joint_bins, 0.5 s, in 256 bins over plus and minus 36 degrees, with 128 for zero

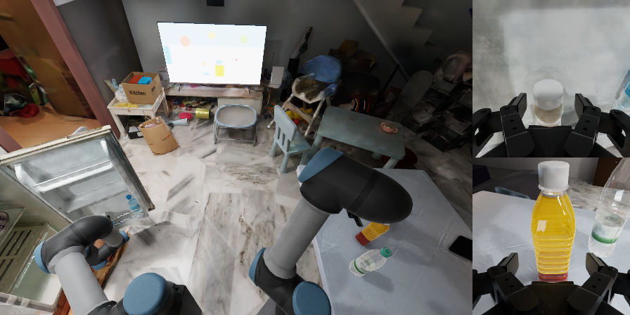R joints -218 -66 104 -88 -142 137, 326 -584 858, -80 -38 -47, -43 90 0, 85. L joints -128 8 66 -221 -123 16, 461 852 429, 86 23 -45, 28 -96 4, 61. Camera -115 -9 1678, 69 2 -72, 5 -100 3

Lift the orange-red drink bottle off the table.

121 127 139 111 124 119 255 133 122 142 121 124 131 182
